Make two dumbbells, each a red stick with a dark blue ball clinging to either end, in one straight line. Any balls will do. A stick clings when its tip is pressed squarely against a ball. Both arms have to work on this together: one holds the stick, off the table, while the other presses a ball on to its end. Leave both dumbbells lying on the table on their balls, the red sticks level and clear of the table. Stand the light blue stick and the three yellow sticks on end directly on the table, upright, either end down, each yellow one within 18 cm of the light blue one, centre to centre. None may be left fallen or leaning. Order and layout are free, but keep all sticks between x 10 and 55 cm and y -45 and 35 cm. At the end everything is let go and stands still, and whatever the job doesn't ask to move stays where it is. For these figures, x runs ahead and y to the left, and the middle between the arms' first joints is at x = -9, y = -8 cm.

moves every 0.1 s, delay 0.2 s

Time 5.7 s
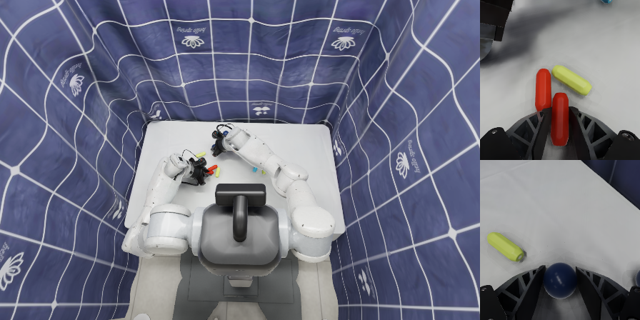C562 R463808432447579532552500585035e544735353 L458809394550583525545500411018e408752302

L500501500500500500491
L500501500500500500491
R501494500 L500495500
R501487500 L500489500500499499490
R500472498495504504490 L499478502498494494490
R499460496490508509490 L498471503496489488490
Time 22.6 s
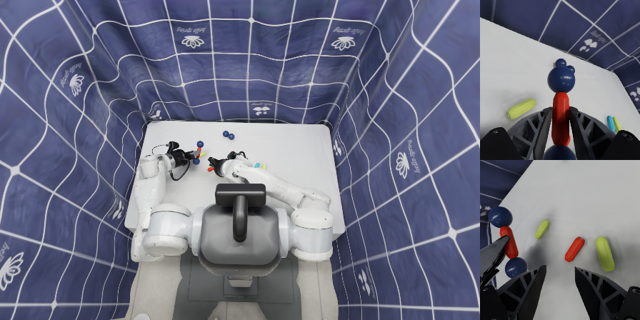C562 R465789394458579544573558464033e563749335 L445787415563553557576442470018e413754301

R488509513477520488500 L460521549502511529490
R488512512477519488500 L463524546502510527490
R489513511477518488500e443450530 L464526544502509526490
R493507511485513490500 L476519532501506518490
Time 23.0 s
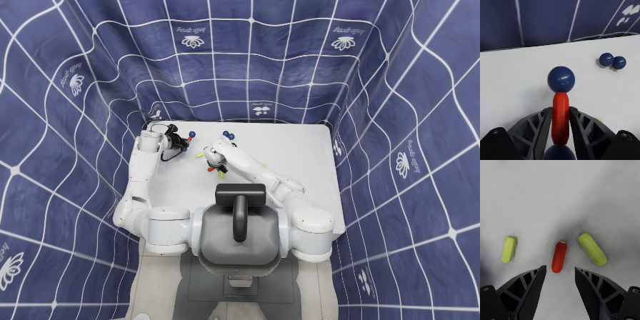C562 R464796399486597519563524426033e540742345 L429795435544575549587479455018e402740324

R496500511493508493500 L485512520500503510490
R494500502496503497500 L491505510501501504490
R496500499 L496501503
R497500498 L498500501
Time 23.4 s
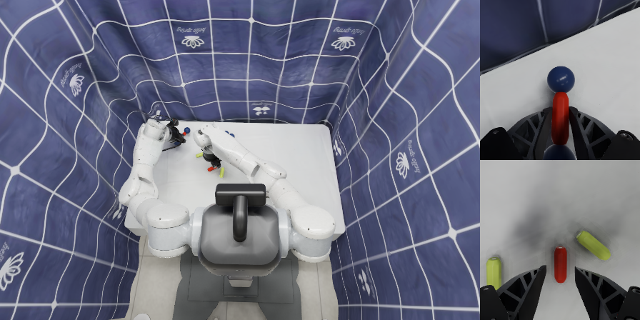C562 R463799403500600501550501413033e523729352 L421802446530583547585500447018e406733338

R499501498 L498500500
R499501498 L498500500
R500501498 L497500500
L497501500
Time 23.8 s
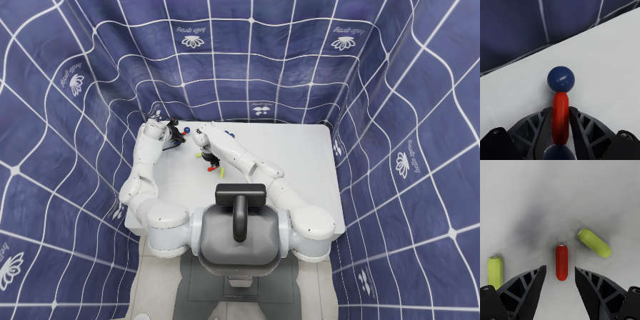C562 R462799403500600500550500413033e521727352 L421802446530583547585500447018e406733339

L498501500
R501502499
hold
hold
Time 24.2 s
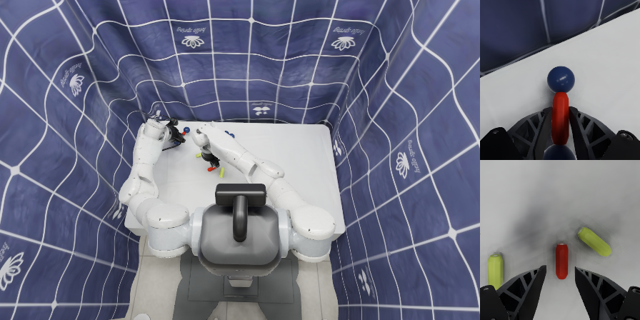C562 R462799403500600500550500414033e521727352 L420802446530583548585500447018e406733339

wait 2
R500510500
R501519499
R500521497
R498519497
R498513498 L501504499
R498508498 L501508499500499500490
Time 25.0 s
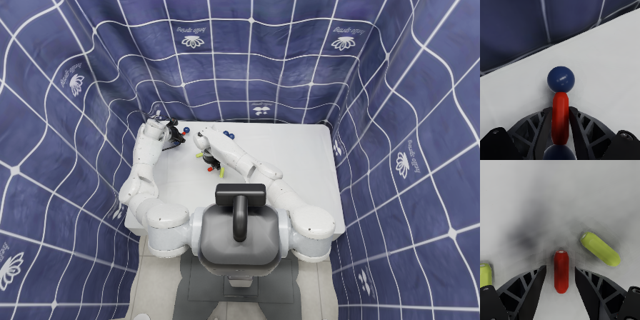C562 R462806403500600500550500413033e519728351 L420802446530583548585500447018e406733339

R498503499500500500475e501496503 L502509499
R498501499500500501475e503495504 L503506500
R502498505502500500487 L502503500500500499516
R502498504501500500490 L501501500500500500516
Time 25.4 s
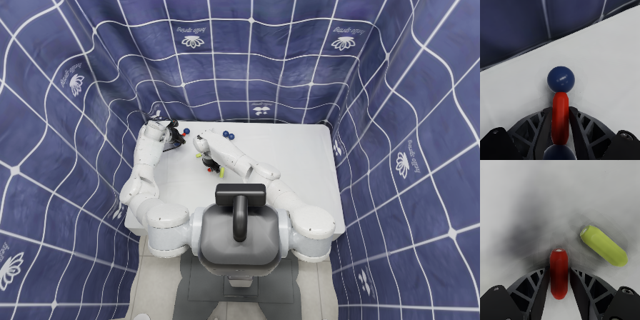C562 R461810401500600499550499414020e518728351 L420805446529583548585500448018e406734339

R500492502501500500490 L502500500500500500512
R500487502501500500490 L502500500
R510477505504494504490 L501494499
R520469507507490507490 L500488497
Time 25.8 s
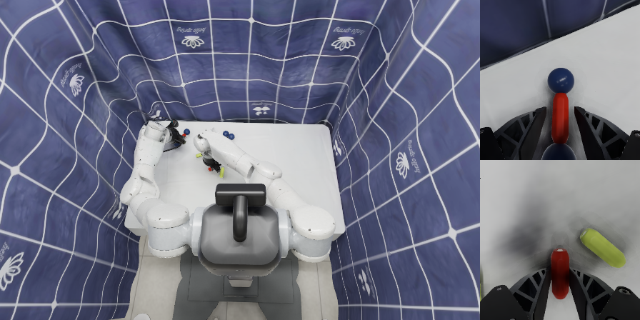C562 R462808402500600500550500414018e522728352 L420805446529583548585500448032e406734338

R539471511512484511490e586508511 L502475495501498500500
R548475513516479515490e598505502 L506467492501496500500
R560479516518478514490 L527469496502490499516
R559483513516479515490 L544476499502485499516
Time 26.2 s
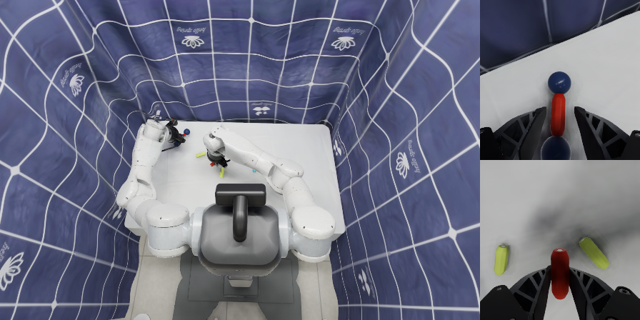C562 R465797403487599508563515424018e539731355 L420800445528583548586500450032e404734336

R557488510515478516490 L564485499502483498509
R557491510516479515490 L567489501502480498500
R558496509515479515490 L571497499500476501500e538516514
R558499509515479515490 L585500497500473501500e568529515
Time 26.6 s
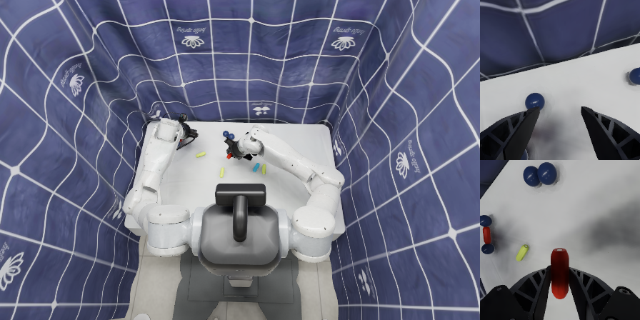C562 R486786409453585523577553464018e577731347 L435790445518581556595500470048e410741333

R557504510515480514490e529497472 L594506495500471500500e588532514
R553507509514481513490e515500483 L599511493500469499500e600525514
R537509505508487509490 L596518492499471498500e599513513
R526506503505491506490 L587522492499475498500e589498513
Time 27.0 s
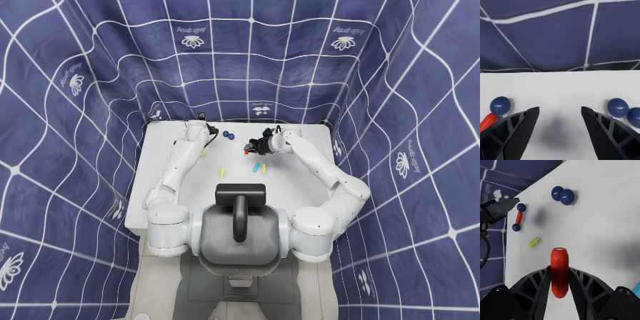C562 R506784413427565521567574505018e593729336 L456790447498579562600502500048e426747337

R513501503503496503490 L554515497500486499500
R504500502e503490505 L526510500500493500500
Re503490505 L511504501500496500500
R502497503 L505500500
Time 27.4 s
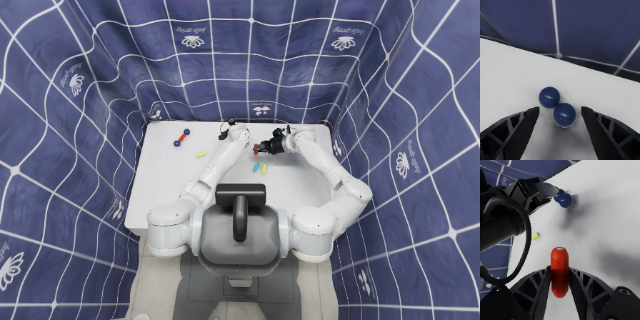C562 R514786414420557516559579518018e595728335 L484797446482579559595500530048e455748342

R501496503
hold
hold
hold
